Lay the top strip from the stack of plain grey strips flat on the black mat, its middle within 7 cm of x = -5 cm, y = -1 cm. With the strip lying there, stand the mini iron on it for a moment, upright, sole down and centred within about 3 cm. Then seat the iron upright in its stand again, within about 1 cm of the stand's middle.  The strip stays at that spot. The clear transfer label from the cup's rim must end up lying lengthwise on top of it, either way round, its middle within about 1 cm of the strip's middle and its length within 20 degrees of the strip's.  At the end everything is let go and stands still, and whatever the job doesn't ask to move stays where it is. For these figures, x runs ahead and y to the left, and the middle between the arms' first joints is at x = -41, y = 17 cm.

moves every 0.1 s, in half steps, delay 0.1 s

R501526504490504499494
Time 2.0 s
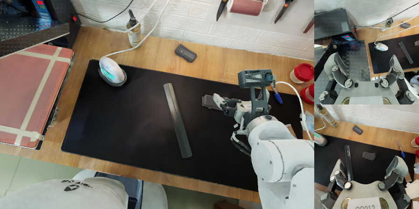C572 R560644306493560580600503507126e580651195 L424604358518584552594500466126e376560257

R501550510478506499494
R504566514470508500489e513454522
R504570514470508500492e505478540
R506572513467508498489
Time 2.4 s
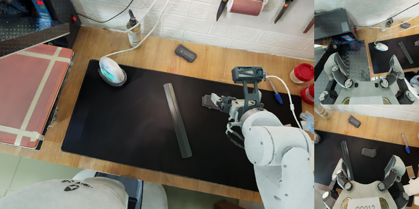C572 R560654307496572570600503502116e581647199 L424604358518584552594500466126e376560257

R498570516468508500493
R496566517470508502489e493498555
R498568516470508502492e500470542
R504564514472508500489
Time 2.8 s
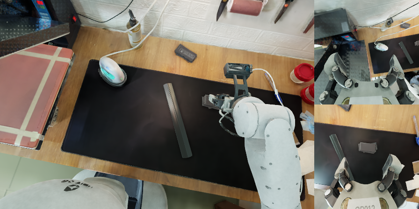C572 R560669310500586552600503495104e580647210 L424604358518584552594500466126e376560257

R504554512476506499493
R501544508480506499500
R501524506490504499500
R501518504492502499493
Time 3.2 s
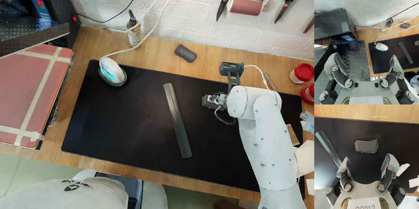C572 R561679312502593538600501490095e580642216 L424604358518584552594500466126e376560257

R501520506490502499493
R499524504490502501495
R501518504492502501500
R500516502492502499500e500480512
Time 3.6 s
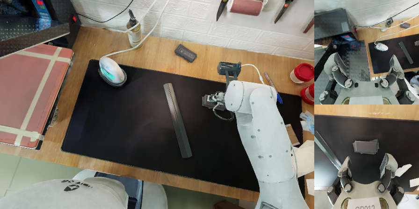C572 R561683313503595532599501489088e579640219 L424604358518584552594500466126e376560257

R498512502494502499500e499478510
R503510504496502499500
R501512504494502501500
R501512504
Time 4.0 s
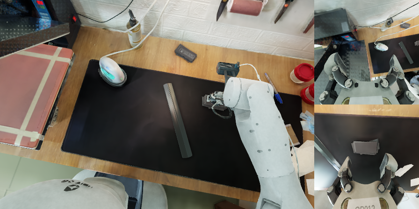C572 R561685313503596528599500488088e579638221 L424604358518584552594500466126e376560257

R500506502e501484506
Re502484502
R504500499
hold
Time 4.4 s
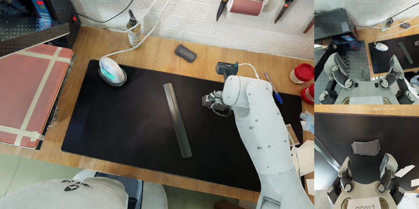C572 R561687314503596527599500488088e579636222 L424604358518584552594500466126e376560257

hold
R503516506500498498500
R504530512498496498500
R499534510
R499530506498496500500
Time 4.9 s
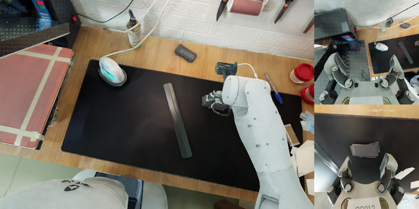C572 R562690315503596526599500489088e578637223 L424604358518584552594500466126e376560257

R499524504e502488500
R498522502e502482500
R504514501
R504512501
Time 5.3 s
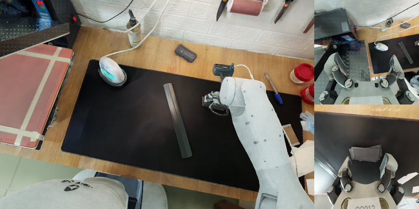C572 R561694316503597526600500491088e578636224 L424604358518584552594500466126e376560257

R500512502
R498516500
R496514501500496500500
R496510501e500488502
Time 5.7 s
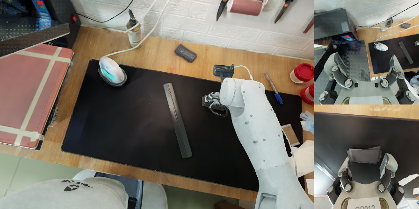C572 R562696316503596526600499491088e578635224 L424604358518584552594500466126e376560257

R498504498e500486502
hold
hold
hold
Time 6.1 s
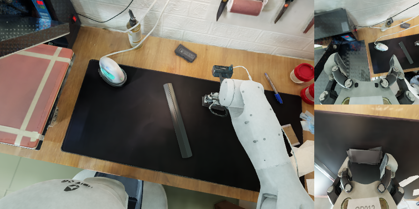C572 R562697316503596526600499492088e578634224 L424604358518584552594500466126e376560257

hold
R500502500498500500495
R500502500500500500495
R500500502500500500495
R498500500500500500495
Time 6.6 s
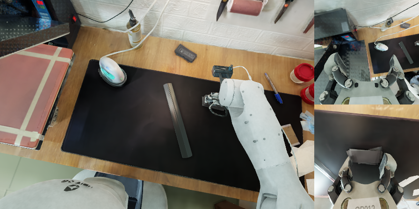C572 R562697316503596526600499492084e578634224 L424604358518584552594500466126e376560257

R500500500500500500495
R500500500500500500495
R500500500500500500495
R500500500500500500495
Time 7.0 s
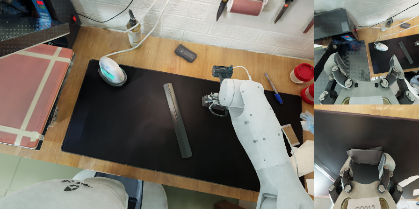C572 R562697316503597526600499492077e578634224 L424604358518584552594500466126e376560257

R500500500500500500495
R500500500500500500495
R500500500500500500495
R500500500500500500495
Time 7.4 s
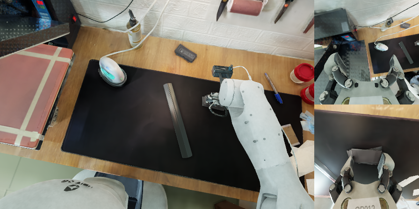C572 R562697316503597526600499492074e578634224 L424604358518584552594500466126e376560257

R500500500500500500508
hold
hold
hold
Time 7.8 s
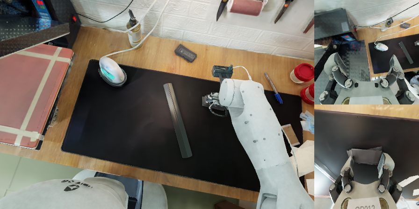C572 R562697316503597526600499492074e578634224 L424604358518584552594500466126e376560257

R498474500
R496450499
R473450494502490502500
R453464482502478502500
R442484472500472500500
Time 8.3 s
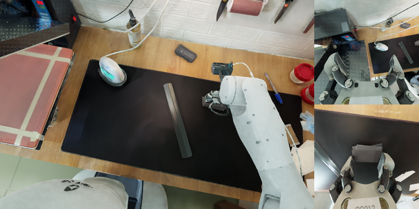C572 R558690315501597526600500497074e578632224 L424604358518584552594500466126e376560257

R440492472500472500500e505482489
R435498470500472500500e505482491
R441500470502472498500
R437500468500472500500
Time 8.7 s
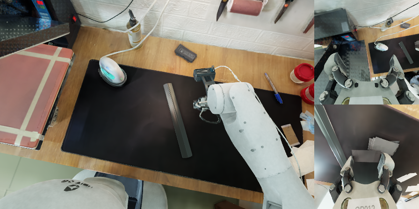C572 R546689309496597526599500517074e579630222 L424604358518584552594500466126e376560257

R437500468500472500500
R437500468500472500500
R437502468500472500500
R437502470500472500500e499484506
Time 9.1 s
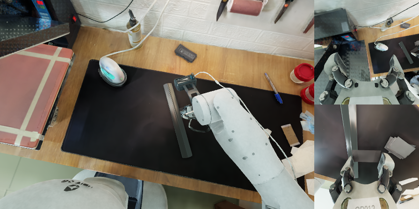C572 R533689303491596525593500536074e579629222 L424604358518584552594500466126e376560257

R433502469500470500500e497482510
R437500470500470498500
R435500469500470500500
R435500469500472500500
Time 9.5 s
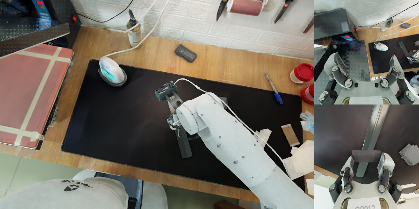C572 R520689297486597522584500554074e579627224 L424604358518584552594500466126e376560257

R435502469500472500500
R435502470500472500500
R442504474500474500500e489482522
R459502479500482500500e492478515
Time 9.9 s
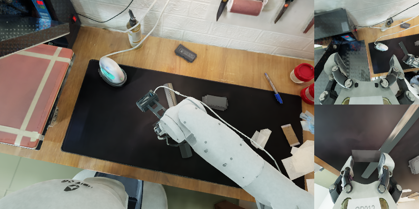C572 R507689291482597519572500569074e577627227 L424604358518584552594500466126e376560257

R480514487500488498500
R487524494500492500500
R489528493
R489524493500496500500
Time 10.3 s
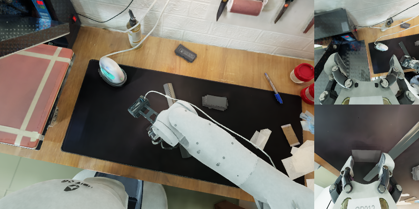C572 R503692289481596518567500574074e576625230 L424604358518584552594500466126e376560257

R491518493
R493514493500496500500e497492505
R493514495e497488505
R495512497
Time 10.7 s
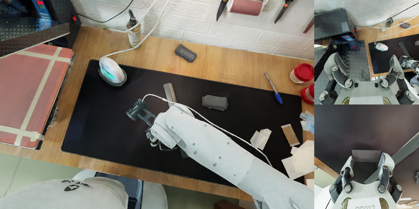C572 R501696288480596518565500576074e575625231 L424604358518584552594500466126e376560257

R495512497500496498500
R496510499
R496506499500498500514
R498502498500500500514
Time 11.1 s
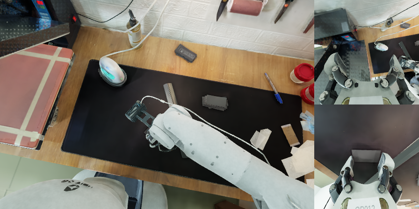C572 R500698288480597517564499577076e575625231 L424604358518584552594500466126e376560257

R500502500500500500509
hold
hold
hold
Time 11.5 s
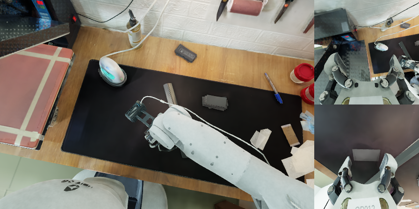C572 R500698288480597517564499577087e575624232 L424604358518584552594500466126e376560257

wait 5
R498474502
R497448505
R483440526502500502500
R472448544505498503500
R465456553505498503505
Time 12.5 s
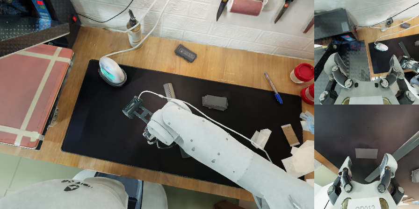C572 R498690290479596517564500577087e573622234 L424604358518584552594500466126e376560257

R463460556504500501505
R465464553502500502500
R465464553503500504500
R463462556e462468535
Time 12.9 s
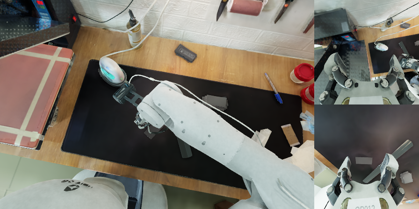C572 R491683301477596518563500578092e567618242 L424604358518584552594500466126e376560257

R463462554503500504500e460464534
R467464555504500501506
R467466555504502501506
R463464552
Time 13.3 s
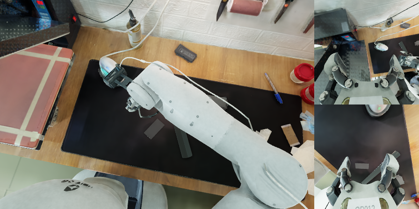C572 R483676311475595520563500578095e559613249 L424604358518584552594500466126e376560257

R461466554503500504500
R461468556
R463470556e445478528
R461474554e441478528
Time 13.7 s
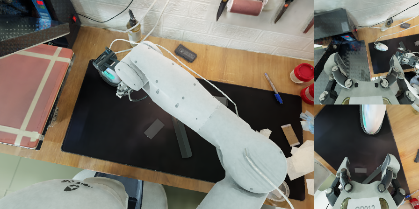C572 R475670322474594521563500578097e549611256 L424604358518584552594500466126e376560257

R467478555
R472484544502500502500
R477488536
R487492520
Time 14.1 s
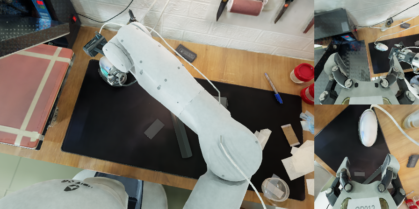C572 R469666332473594522562500578097e538608260 L424604358518584552594500466126e376560257

R488494516e472484504
R486494516e470482504
R491492519
R492494515
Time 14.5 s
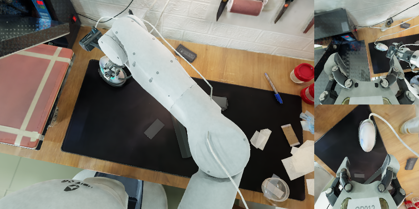C572 R466665335472594522562500578097e533607262 L424604358518584552594500466126e376560257

R493496511
R493498509
R491498509
R491498509e478488501
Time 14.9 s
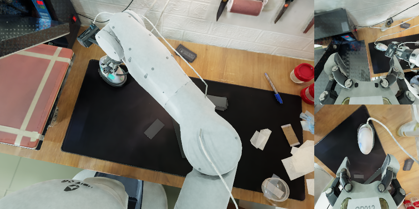C572 R465664338473594522563500578097e530607263 L424604358518584552594500466126e376560257

R493498507e480486501
R501496508
R500496502
hold
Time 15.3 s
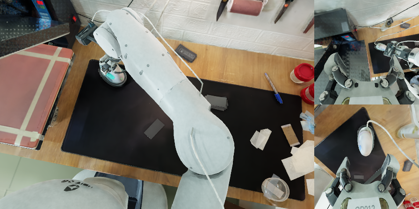C572 R464664339473594522563500578097e527606263 L424604358518584552594500466126e376560257

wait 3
R491520505500502500500
R481542509500504500500
R477560511498504498491
R480562513498502498491
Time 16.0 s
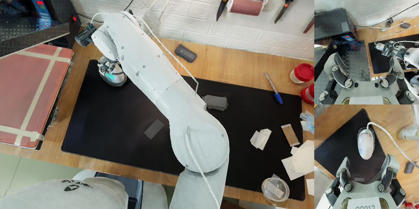C572 R461669340473594523564500577096e525607264 L424604358518584552594500466126e376560257

R482562515500502500489
R486560512500500500493
R489548508
R491538507
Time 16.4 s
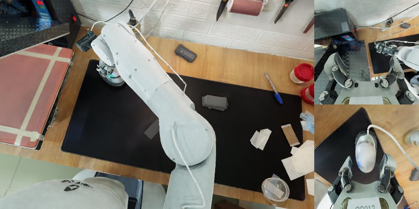C572 R457680343473594523564500577084e520613266 L424604358518584552594500466126e376560257

R495520505
R498508502
R500500502500500500460
R500502500500500500460
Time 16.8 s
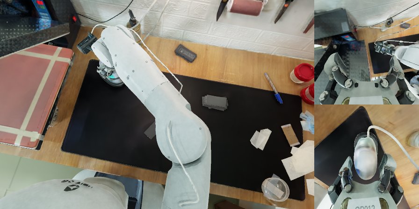C572 R457684344473594522564500577077e518615267 L424604358518584552594500466126e376560257

R500502500500500500460
R500502500500500500460
R500502500500500500460
R500502500500500500460
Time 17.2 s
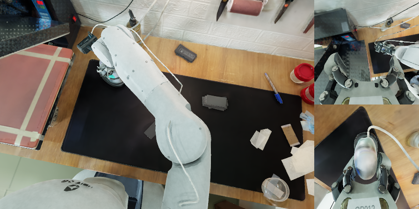C572 R457684344473594522564500577059e518615267 L424604358518584552594500466126e376560257

R500480500
R500460500
R498438502
R497430505
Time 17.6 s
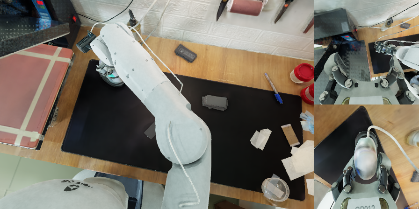C572 R457680343474594521564500577059e518614267 L424604358518584552594500466126e376560257

R497454505
R497478505
R498492502
R498492502
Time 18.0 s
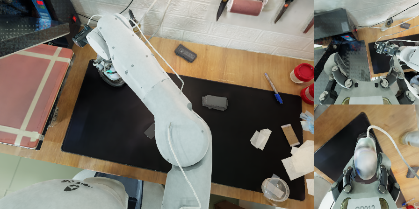C572 R457673344474594522564500577059e518611266 L424604358518584552594500466126e376560257

R498494500
R496494501
R498494500
R498496502
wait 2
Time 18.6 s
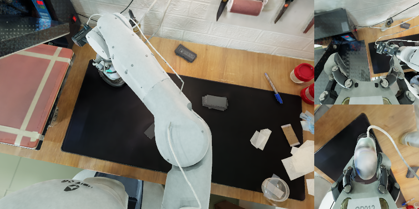C572 R457673344474594522564500577059e518611266 L424604358518584552594500466126e376560257

hold
hold
R513500480
R529502462
R544502450
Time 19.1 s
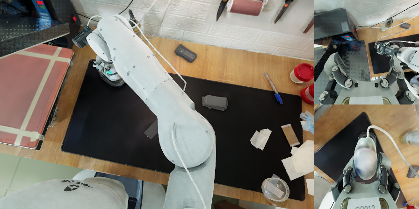C572 R458673341473594522564500576059e522610265 L424604358518584552594500466126e376560257

R547502443
R548504441
R549504443
R548504441
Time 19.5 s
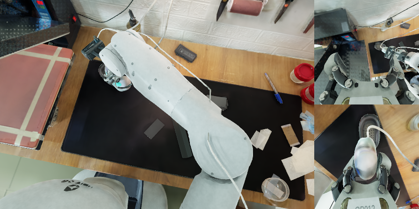C572 R467673330473594522564500576059e537606260 L424604358518584552594500466126e376560257

R546504441
R546504441
R546504441e564508463
R547504443e561512461
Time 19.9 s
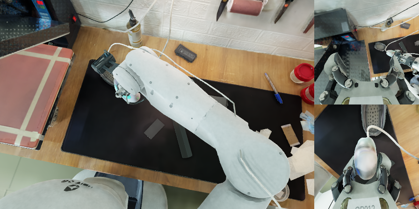C572 R476674319473594523564500576059e550604253 L424604358518584552594500466126e376560257

R542502442
R544502439
R547502443
R546506441
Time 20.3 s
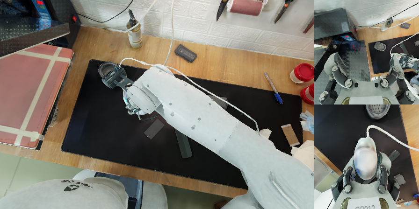C572 R485674307473594522564500577059e561606244 L424604358518584552594500466126e376560257

R548504441
R546504441
R541506448
R534510455e532524457
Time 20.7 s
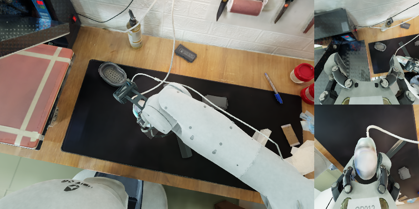C572 R494674296473594523564500577059e570608233 L424604358518584552594500466126e376560257

R527510464e525522464
R515506478
R509512489
R507520493
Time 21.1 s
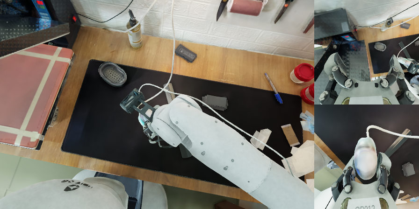C572 R498676290473594523564500577059e575611227 L424604358518584552594500466126e376560257

R505524491
R505522491
R503518494
R503516494
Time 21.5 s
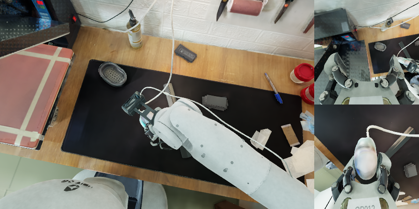C572 R499679289473594523564500577059e576612226 L424604358518584552594500466126e376560257

R503516494
R505516493
R503514495
R503508495
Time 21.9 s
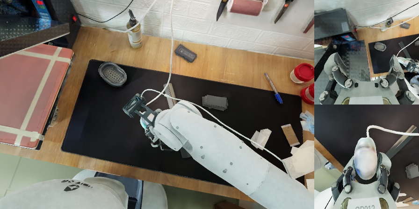C572 R499681289473594523564500577059e576613226 L424604358518584552594500466126e376560257

R501504496
R502504498
R502504498
R502504498
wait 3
R500506500
R500510500
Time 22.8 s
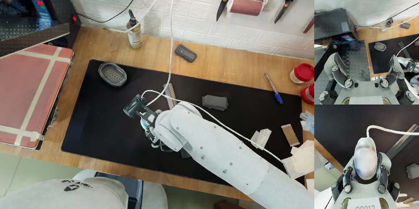C572 R499682288473594523564500577059e576614226 L424604358518584552594500466126e376560257

R500510500
R500510498
R500510500
R500508500
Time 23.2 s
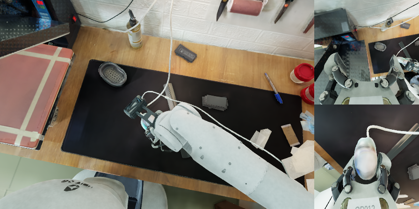C572 R499684288474594523564500577059e576614226 L424604358518584552594500466126e376560257

R500508500
R500512500
R502516498
R500500500500500500490
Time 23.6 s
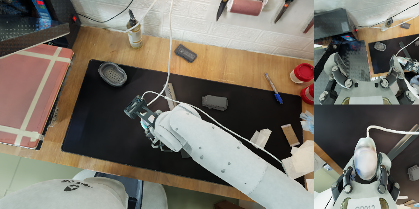C572 R499685289473593524564499577059e576614226 L424604358518584552594500466126e376560257

R500500500
hold
hold
R500502500500500500514
R500502500500500500512
